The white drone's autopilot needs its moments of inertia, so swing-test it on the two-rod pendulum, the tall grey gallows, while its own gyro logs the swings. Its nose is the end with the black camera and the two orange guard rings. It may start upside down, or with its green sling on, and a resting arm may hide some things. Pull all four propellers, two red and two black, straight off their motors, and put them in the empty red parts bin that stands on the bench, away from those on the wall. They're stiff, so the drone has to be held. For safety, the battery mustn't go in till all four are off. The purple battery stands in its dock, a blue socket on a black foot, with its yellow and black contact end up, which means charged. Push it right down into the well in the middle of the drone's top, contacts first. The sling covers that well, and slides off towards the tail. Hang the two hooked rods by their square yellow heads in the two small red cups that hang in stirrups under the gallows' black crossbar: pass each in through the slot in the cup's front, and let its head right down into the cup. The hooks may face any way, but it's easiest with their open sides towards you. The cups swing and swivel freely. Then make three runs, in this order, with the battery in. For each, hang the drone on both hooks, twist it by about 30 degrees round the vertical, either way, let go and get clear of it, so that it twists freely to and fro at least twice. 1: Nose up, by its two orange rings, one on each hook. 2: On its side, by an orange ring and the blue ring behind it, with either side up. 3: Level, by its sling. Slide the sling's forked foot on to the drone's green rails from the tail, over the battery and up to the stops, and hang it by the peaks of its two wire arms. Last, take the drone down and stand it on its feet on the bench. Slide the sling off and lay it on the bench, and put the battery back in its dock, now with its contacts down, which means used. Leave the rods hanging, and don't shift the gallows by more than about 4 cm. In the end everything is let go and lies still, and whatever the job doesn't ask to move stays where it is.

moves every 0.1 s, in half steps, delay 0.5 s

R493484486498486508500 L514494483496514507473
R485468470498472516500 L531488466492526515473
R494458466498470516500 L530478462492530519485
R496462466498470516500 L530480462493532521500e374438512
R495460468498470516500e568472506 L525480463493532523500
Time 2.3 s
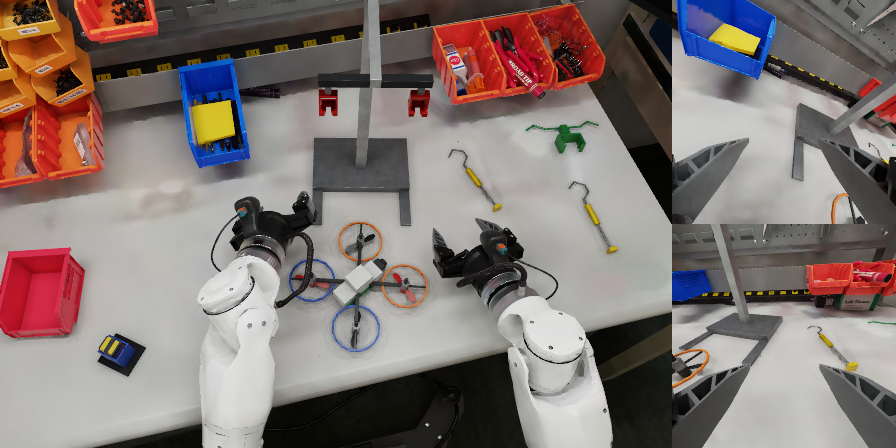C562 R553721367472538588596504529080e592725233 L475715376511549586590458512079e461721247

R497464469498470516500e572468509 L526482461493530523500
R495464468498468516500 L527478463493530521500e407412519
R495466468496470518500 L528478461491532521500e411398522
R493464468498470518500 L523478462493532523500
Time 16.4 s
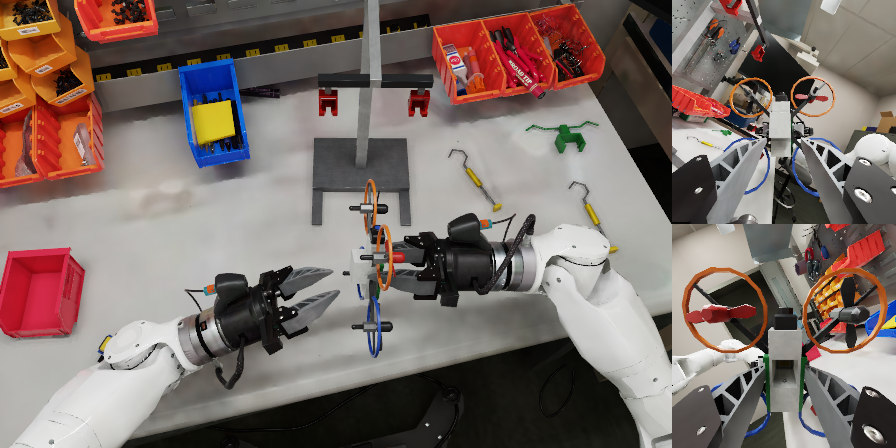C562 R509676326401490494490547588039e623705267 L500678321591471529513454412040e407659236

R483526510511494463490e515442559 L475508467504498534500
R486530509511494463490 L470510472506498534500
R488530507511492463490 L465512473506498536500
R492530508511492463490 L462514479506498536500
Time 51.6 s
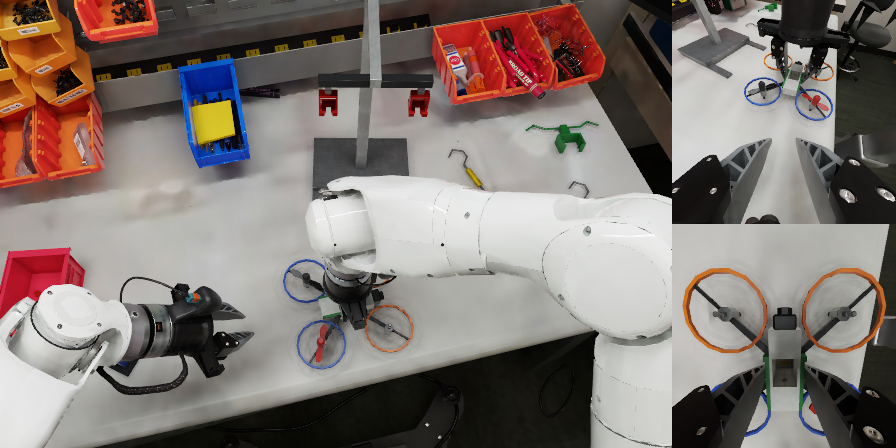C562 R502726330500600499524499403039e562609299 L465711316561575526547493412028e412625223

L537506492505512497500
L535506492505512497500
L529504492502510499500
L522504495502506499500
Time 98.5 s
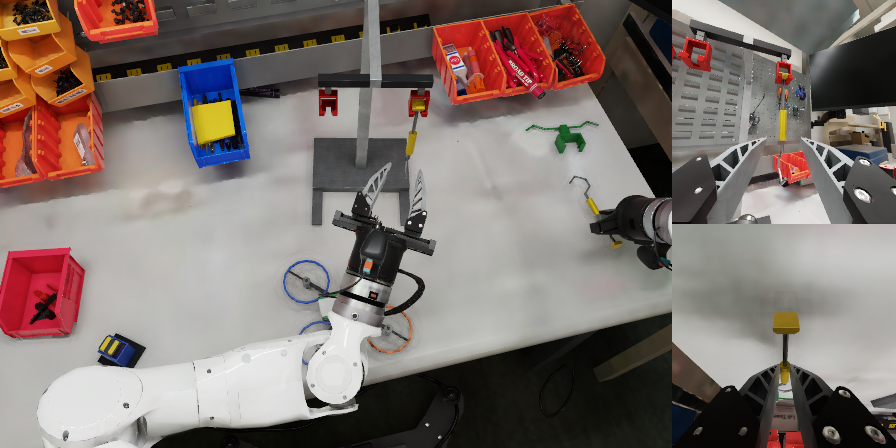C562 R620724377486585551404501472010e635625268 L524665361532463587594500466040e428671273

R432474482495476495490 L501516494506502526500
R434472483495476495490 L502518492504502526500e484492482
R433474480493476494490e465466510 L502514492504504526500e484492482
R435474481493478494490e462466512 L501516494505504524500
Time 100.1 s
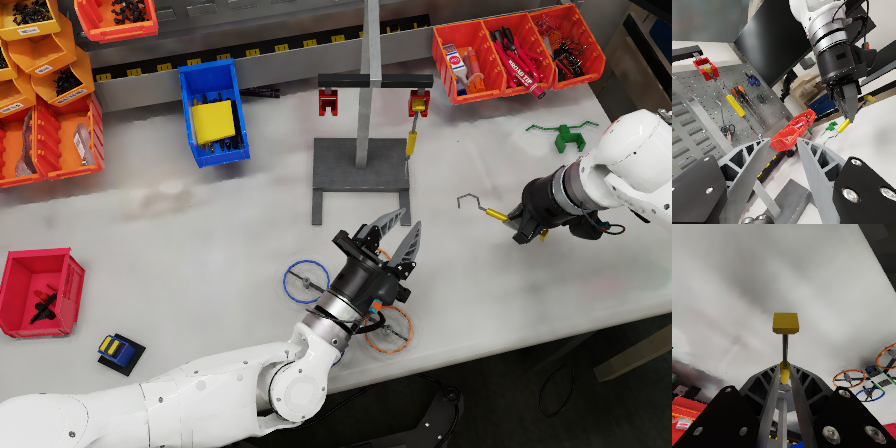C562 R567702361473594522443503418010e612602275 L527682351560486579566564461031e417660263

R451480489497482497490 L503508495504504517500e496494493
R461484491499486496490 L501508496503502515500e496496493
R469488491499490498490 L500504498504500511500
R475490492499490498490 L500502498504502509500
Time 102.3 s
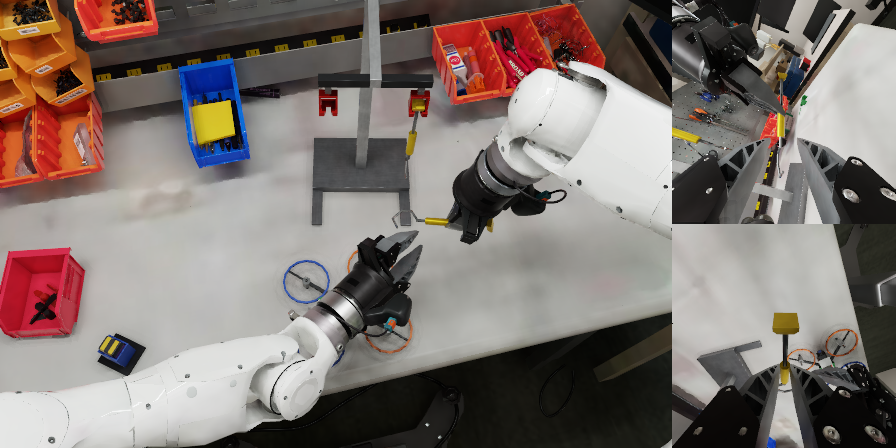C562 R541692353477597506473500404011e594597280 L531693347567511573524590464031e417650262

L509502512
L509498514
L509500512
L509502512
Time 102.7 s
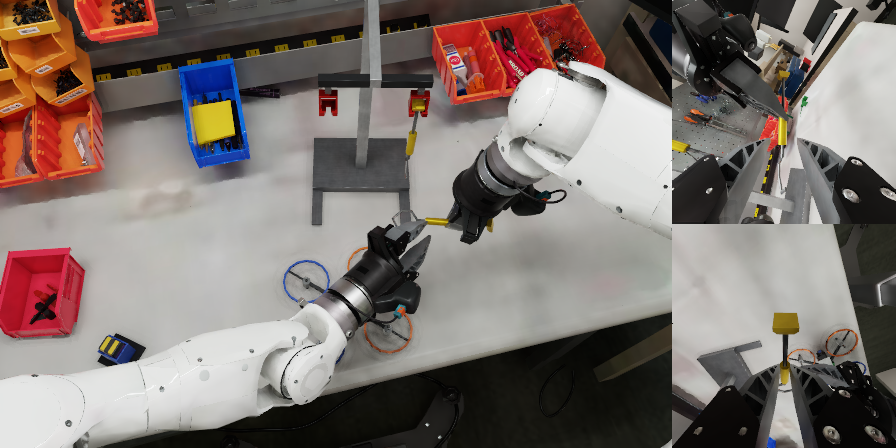C562 R541692353477597506473500404011e594597280 L535693351568512572523590463031e420650266

L506502510498500500500
L503500505498500500469
L500500502498500500469
L500498502498500500483
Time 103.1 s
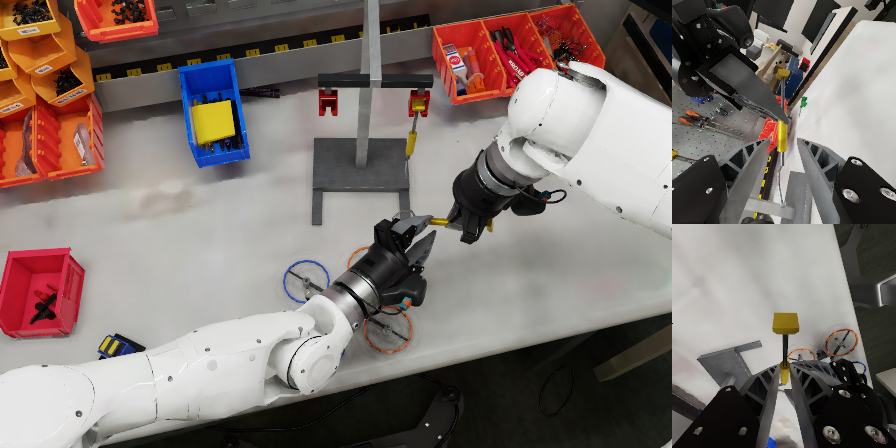C562 R541692353477597506473500404011e594597280 L537693354568513572522590463031e422649269

L500500500498500500489
L500502500500500500489
L500502500500500500489
hold
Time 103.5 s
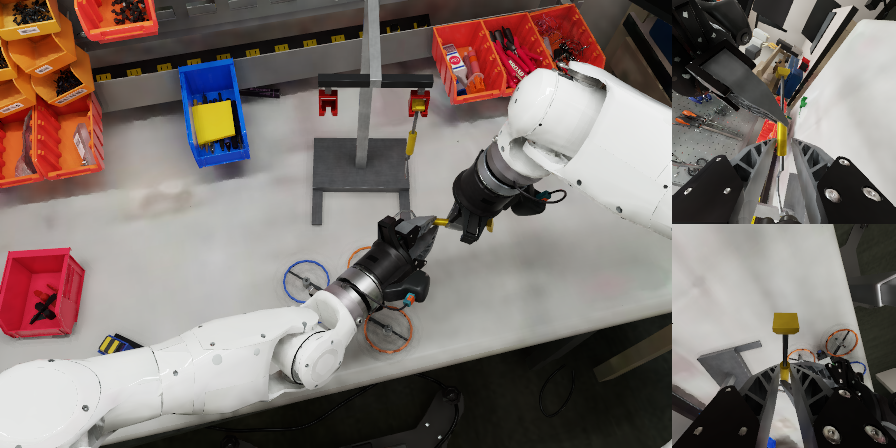C562 R541692353477597506473500404011e594597280 L538693355569513572522590462014e423650270

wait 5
R500498500500500500518
R500498500500500500518
R500500500500500500513
hold
hold
hold
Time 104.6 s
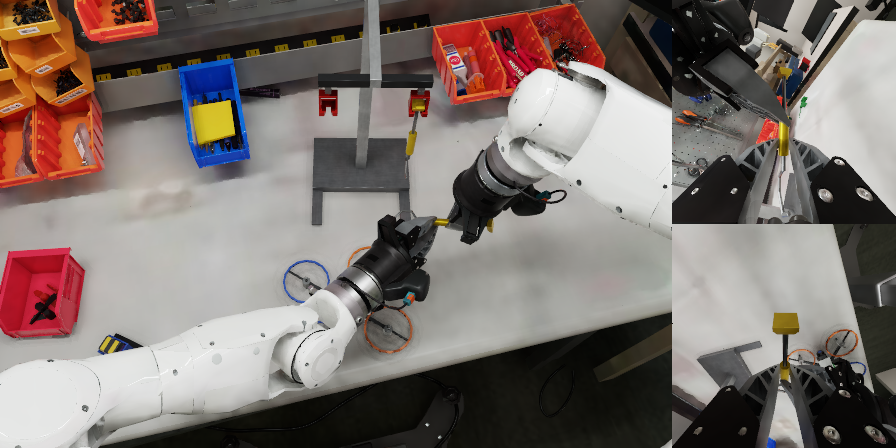C562 R541692353477597506473500404012e594597280 L538693355569514571522590461011e423649270

hold
R507472497497502503500
R512442493497504505500
R514444501
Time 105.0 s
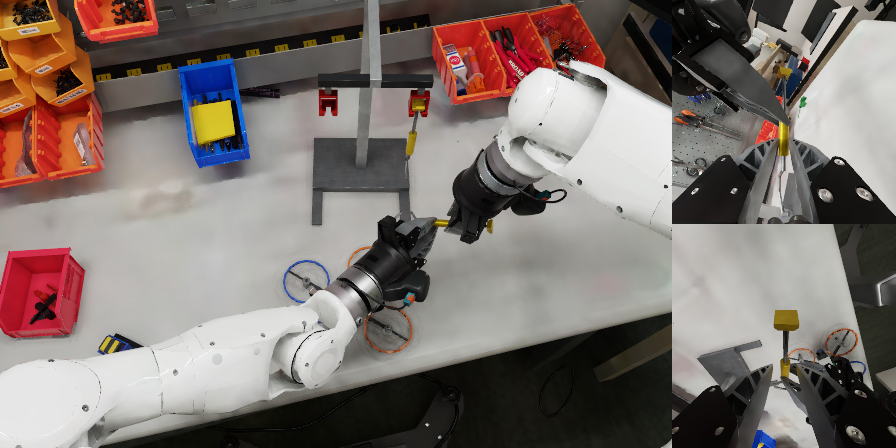C562 R541691353476597506473500404027e594596280 L538694355569514571522589461011e423650270

R505466497495508511523 L484484500499496485490
R498478491487512520523 L465468500497492470490
R494490490482516525512 L455470498494490466490
R490500489481520526500 L455472498494492464490
R489506485480520526500 L457472498492492463490
R489506485479518528500 L455472500492490465490
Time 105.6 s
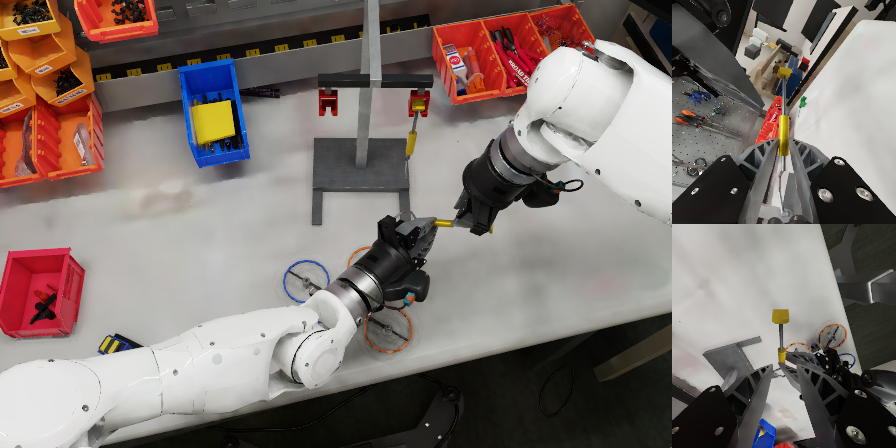C562 R542683352474596505472498404027e595595277 L538694355569514571522589461011e423650270

R489506487481518528500 L458468496494492466490
R491508488481518526500 L458470496494492466490
R489508485480518526500 L455470498494492466490
R489508485480518526500 L458470496494492464490
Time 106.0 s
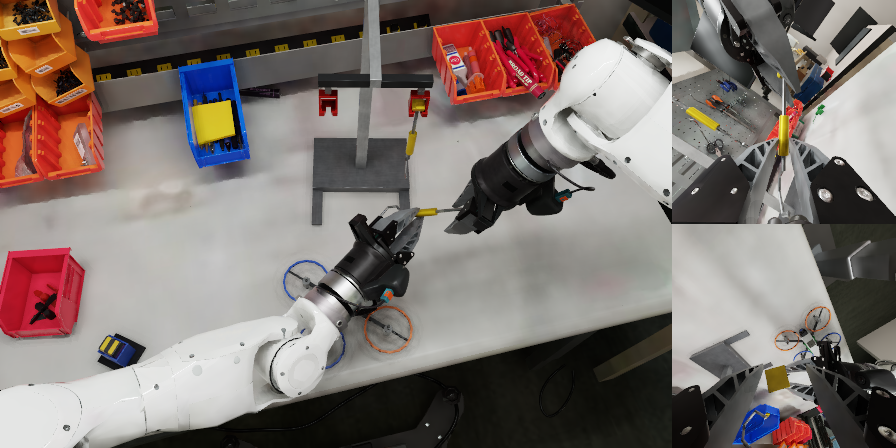C562 R540681349456590497463479410049e602599278 L530685355566498575547579461011e418655264

R491508486479518528500 L457470498494490464490e489526477
R490508483479518528500 L458470496494492466490
R489508485480518526500 L458470496494492466490
R489506485480518526500 L457468498496492466490
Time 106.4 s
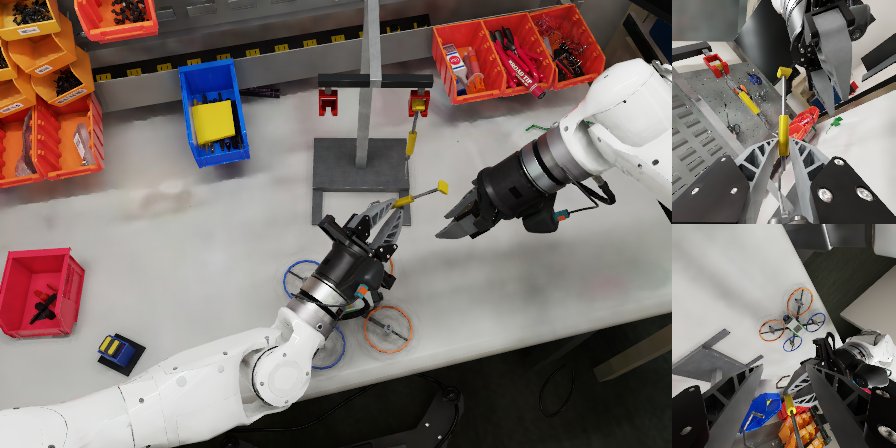C562 R536681346438578492458459419049e610604279 L521678355559485579567563462011e414658258

R489506485481518528500 L460468497496492464490
R490506483481518528500 L457468498494492464490
R488506483479518528500 L460470497494492466490
R489506485482516525500 L462470497495492468490
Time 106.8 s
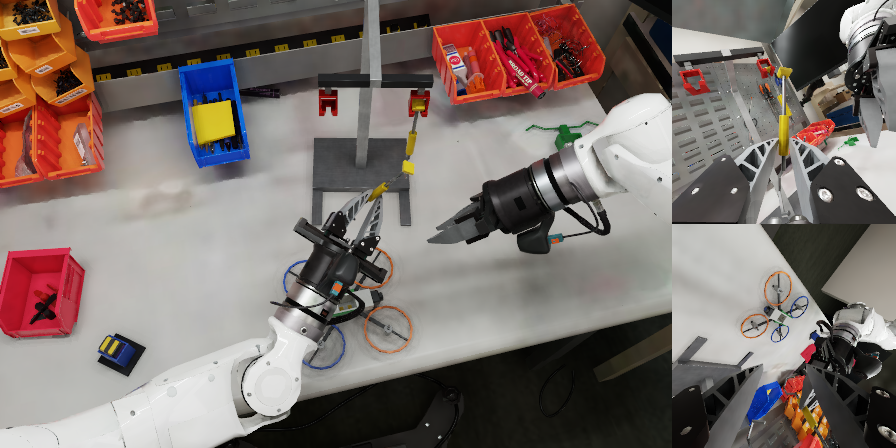C562 R533682343423563491459440432049e618610279 L512671355549474584583542465011e413662254

R494506490488510516500 L478482499497496479490
R496504493491508512500 L489490512498498489490
R496502493491508512500 L491494522497498493490
R496504491491506510500 L492494525499500494490
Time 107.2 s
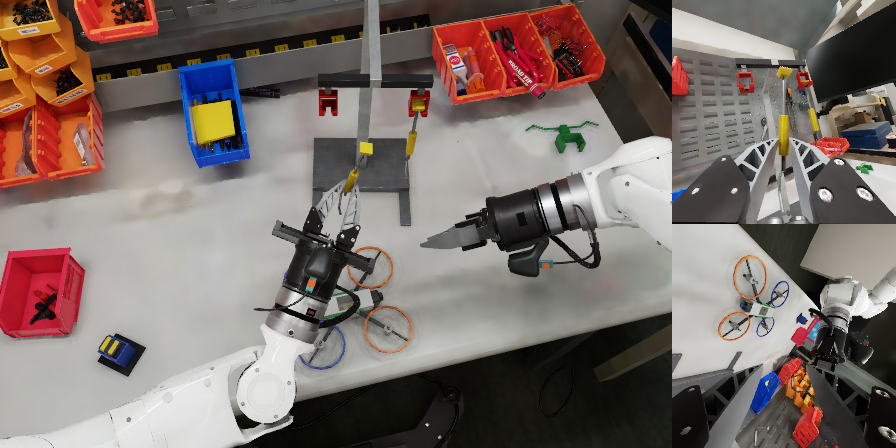C562 R531682341411545494465423447049e625616277 L503664355535466587593519469011e412664252

R497504495494506509500 L495492519
R497502497494504507500 L496496518501498496490
R499502496494504507500 L497496514e505510505
R499502498497502503500 L500498508e502510500
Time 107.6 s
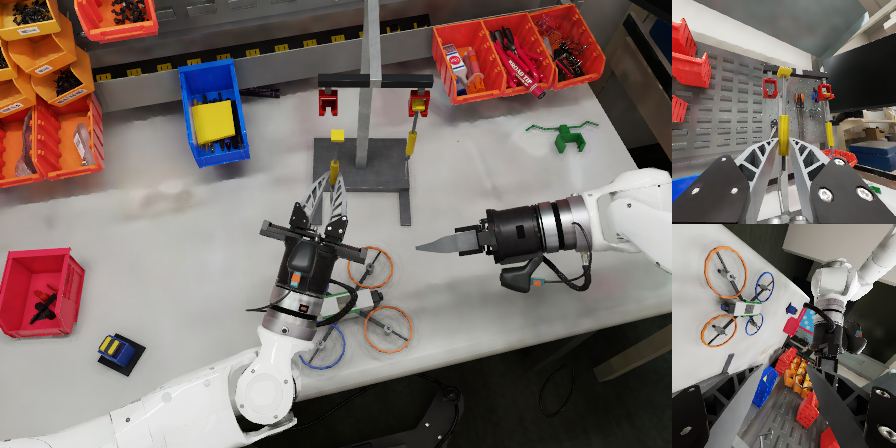C562 R529683339406534498470416455049e629621276 L499660355528464589596506472011e412665252

R495504495493506511500 L499502504
R492502492488512518500
R493508488486512517500e512518494
R496504493492506508500
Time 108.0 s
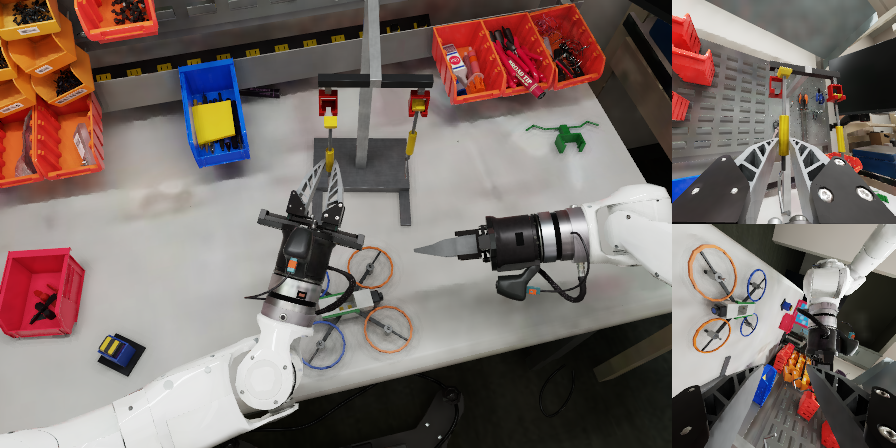C562 R528683338404528500474412461049e631623275 L497659360526463589596503473011e413665254

R501502496
hold
hold
hold
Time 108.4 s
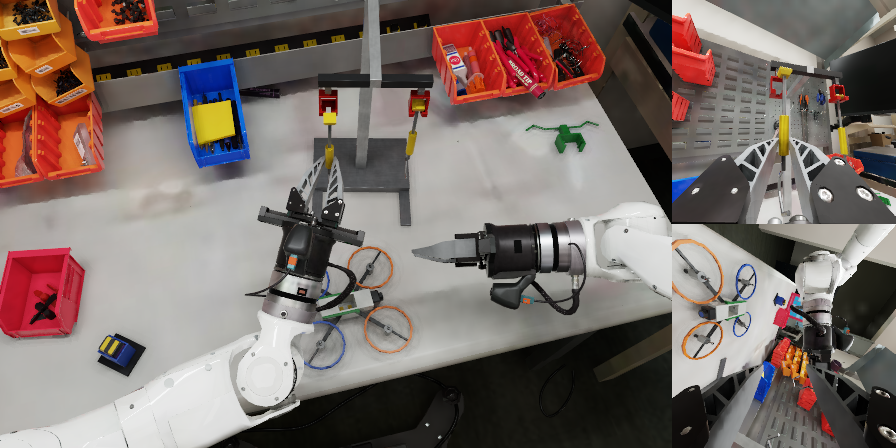C562 R527683337402519505480408467049e633626275 L497659361526462589596502473011e413666254

hold
L499500514501508496490
L498500528501516494490
L492500533503510497490
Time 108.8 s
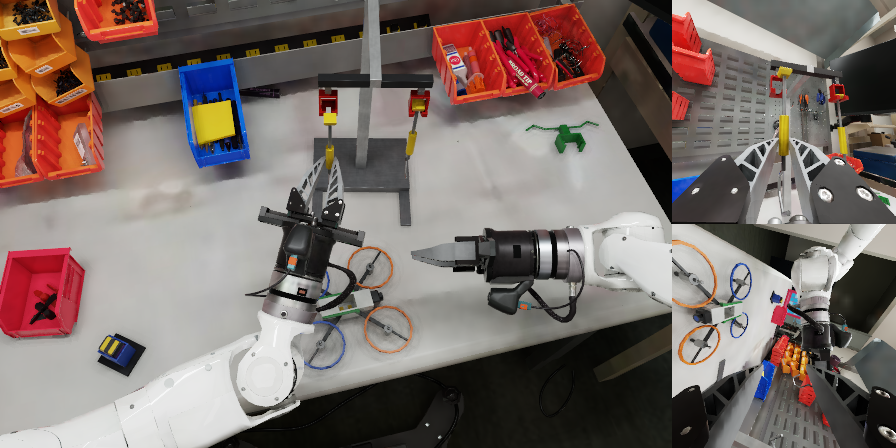C562 R527683336402517506482406470049e633627274 L497659361526463589596502473011e413666254

L491496529
L500498516
L501496515
L500496516
L500496516
L500496510
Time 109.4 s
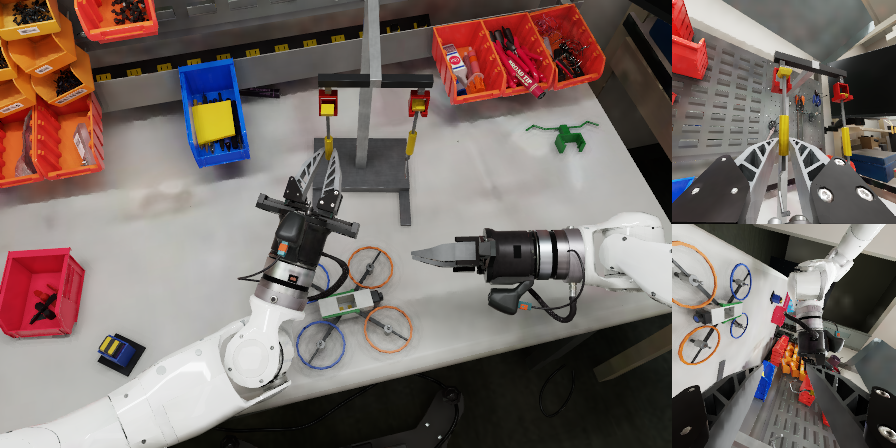C562 R527683336402517506482406470049e633627274 L497660365531461587594499466011e413666254

L501500502
L500506500
L500510500
L500514500
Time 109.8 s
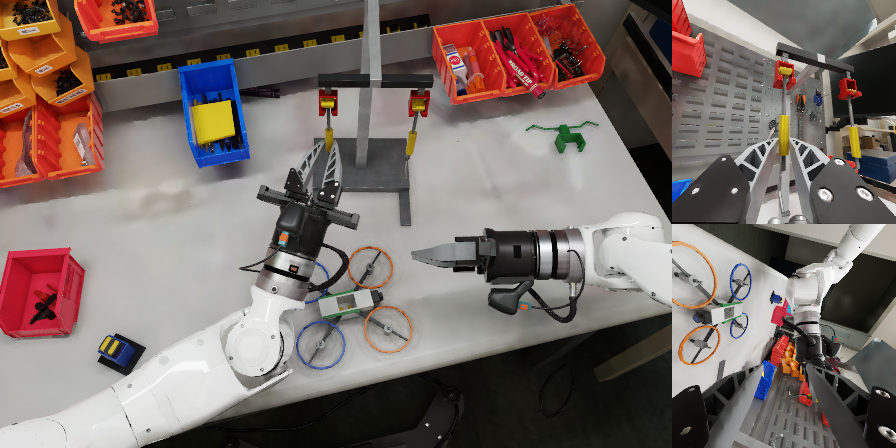C562 R527683336402517506482406470049e633627274 L497660369531461587594499466011e414666257

L500508500
hold
L500500498500500500529
L500500498500500500529
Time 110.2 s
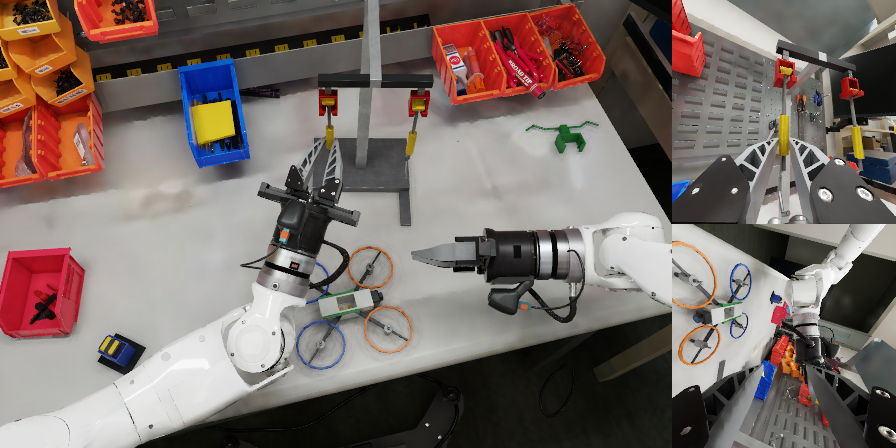C562 R527683336402517506482406470049e633627274 L497660370531461586594499466011e415666257

L500500498500500500522
L500502500500500502505
hold
hold
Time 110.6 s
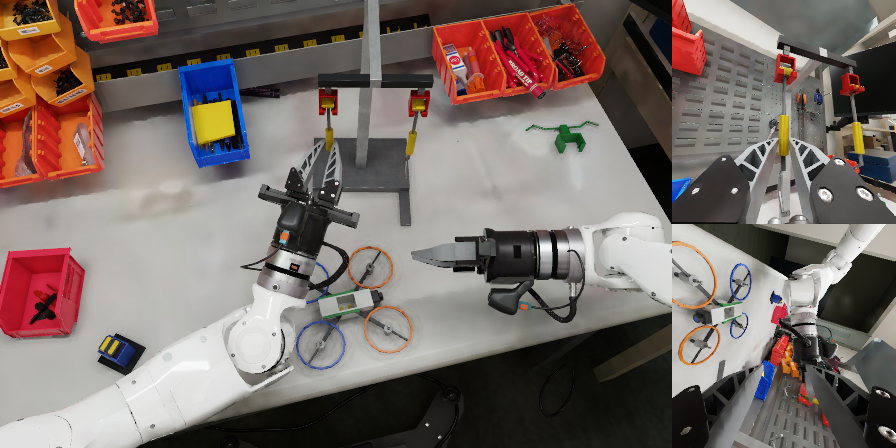C562 R527683336402517506482406470049e633627274 L497661370531461587594499466014e415667258

hold
hold
hold
hold
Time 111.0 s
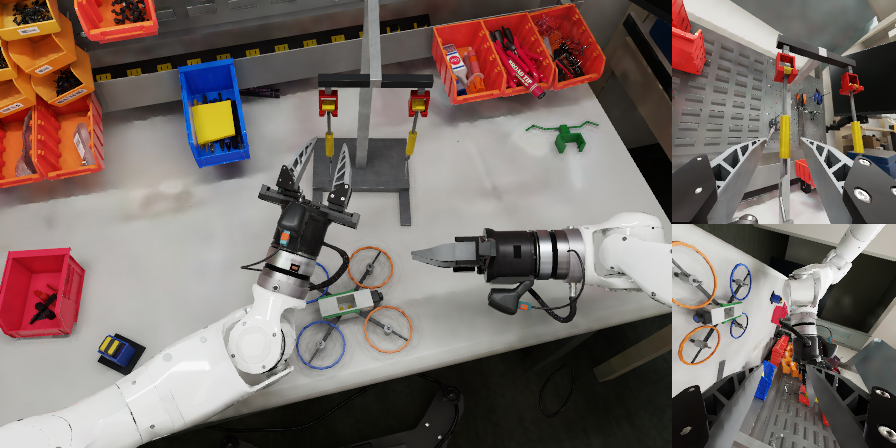C562 R527683336402517506482406470049e633627274 L497662370531461587594500466039e415667258

hold
hold
hold
L490512473
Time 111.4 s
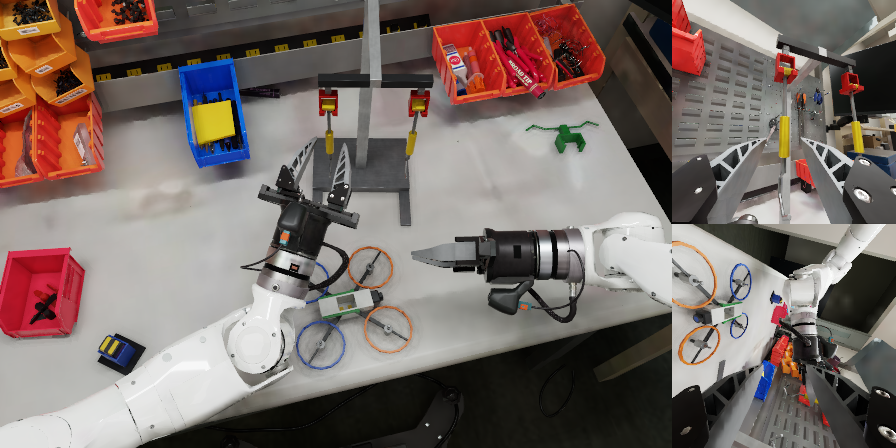C562 R527683336402517506482406470049e633627274 L497662370532461587594500466039e415667257

L479524448
L473534438
L461536448489500502510
L451536456483502504509
L444528460482500506505
L441526462482500508500
L439524463482500508500
L436524465482498508500
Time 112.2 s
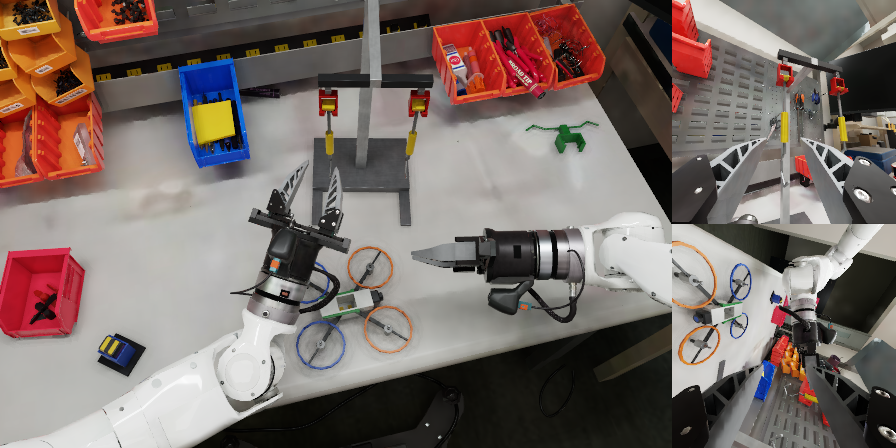C562 R527683336402517506482406470049e633627274 L493666360532462587594500465041e411667249

L459512480491498504500
L460512478489500504500
L452524470482502506500
L432522466482498508500
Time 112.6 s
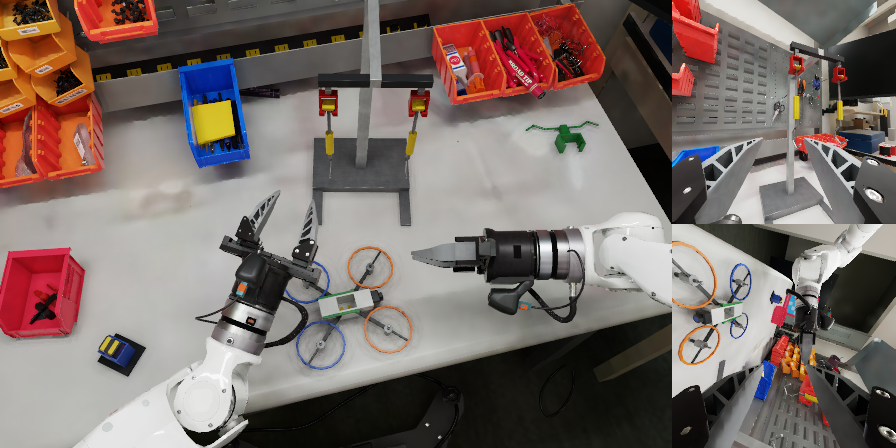C562 R527683336402517506482406470049e633627274 L483673352536476590593500463048e406662231

L457508480490498506500
L457508480490498506500
L453520471484502507500
L434524466482498508500
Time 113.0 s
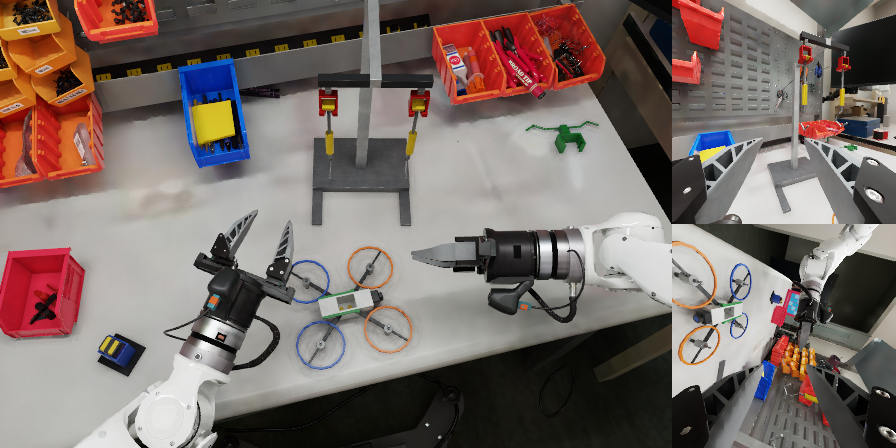C562 R527683336402517506482406470049e633627274 L475678346538488592593500462048e406658216

L455510481490498506500
L457510482490498506500e514482468
L449522472484500507500e519478461
L434530464480498508500
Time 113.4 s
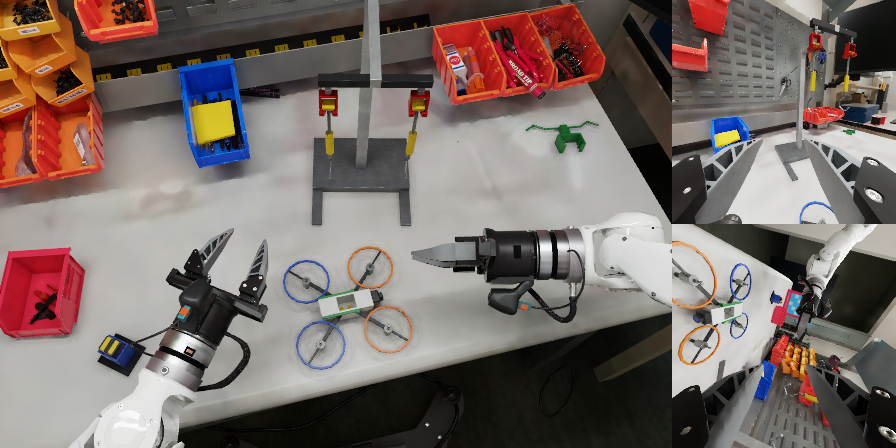C562 R527683336402517506482406470049e633627274 L467681341538498592592500462048e408656204

L456516479488498506500
L457514482490498506500
L450524470484500508500
L434526466479500510500
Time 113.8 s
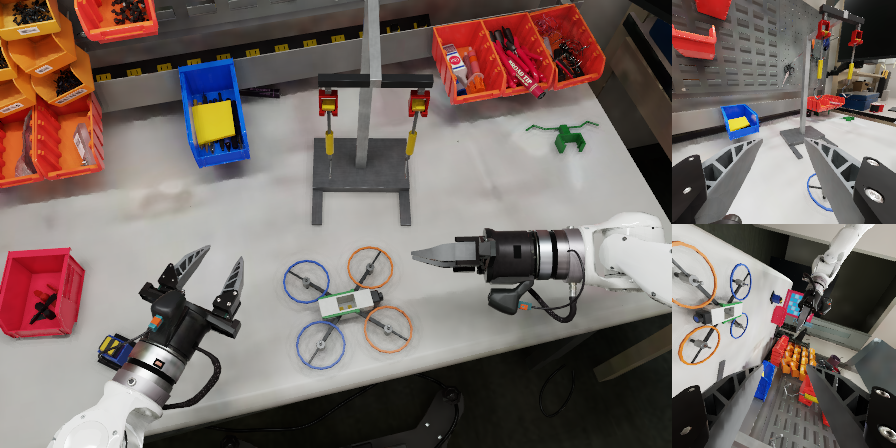C562 R527683336402517506482406470049e633627274 L457686335539511591592501461048e412653193

L457512482488498506500
L457512482491498504500
L452524470484502507500
L434528466479500510500
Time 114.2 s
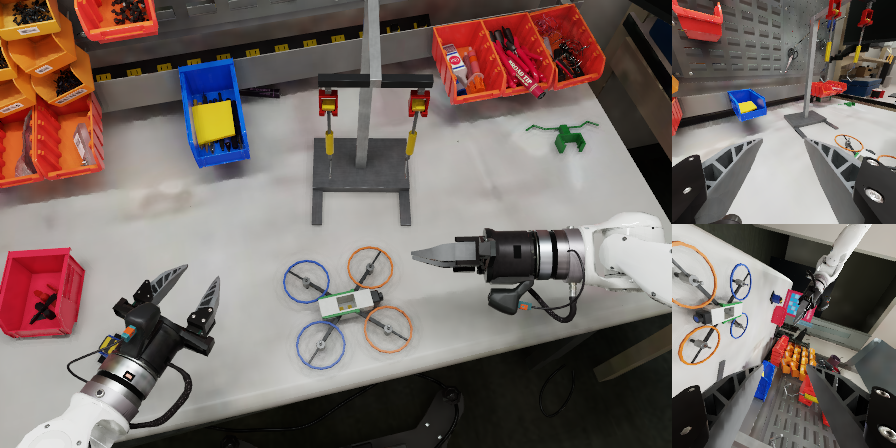C562 R527683336402517506482406470049e633627274 L448691329539523589592500460048e416651187

L457514480488498506500
L457514480490498506500
L450524470484500508500
L434526466479500510500
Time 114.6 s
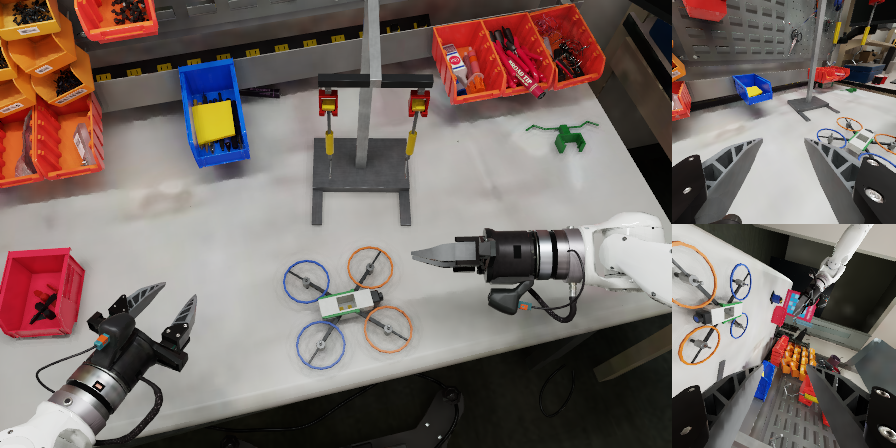C562 R527683336402517506482406470049e633627274 L439695323538535586591500459048e418649183

L459514480488500506500
L459514480490500506500e499484506
L452524470484502508500e498482508
L440528467481500510500
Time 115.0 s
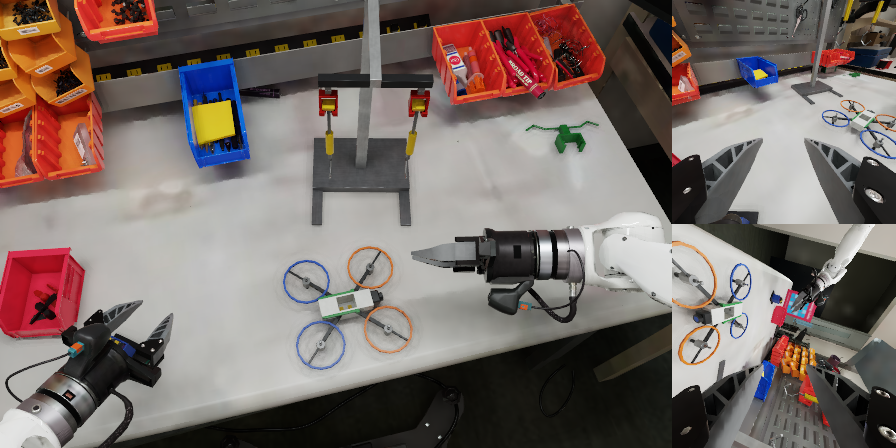C562 R527683336402517506482406470049e633627274 L430700318537546581591500459048e419648182

L461518481488500506500
L469514484491500504500
L469514483489500504500
L469512484491500504500
